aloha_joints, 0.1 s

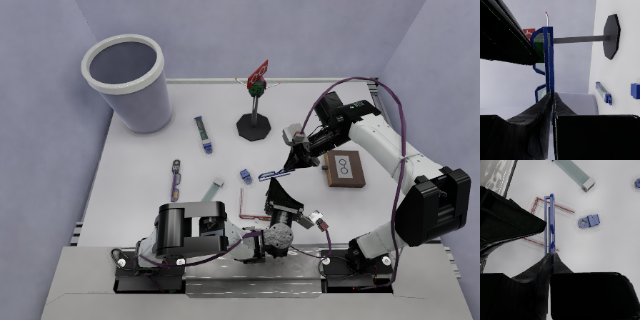R joints 19 89 76 -70 -58 -84, 231 -94 195, -22 81 -54, 96 27 1, 3. L joints -86 118 49 71 -72 96, 198 -63 166, 97 -25 2, 3 6 -100, 3. Camera -112 42 851, 49 0 -87, -1 -100 0
[-1.508, 2.064, 0.860, 1.247, -1.250, 1.680, 0.04, 0.328, 1.557, 1.325, -1.226, -1.009, -1.458, 0.03]

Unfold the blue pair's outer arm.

[-1.513, 1.955, 0.698, 1.256, -1.055, 1.645, 0.00, 0.328, 1.557, 1.325, -1.228, -1.010, -1.458, 0.00]
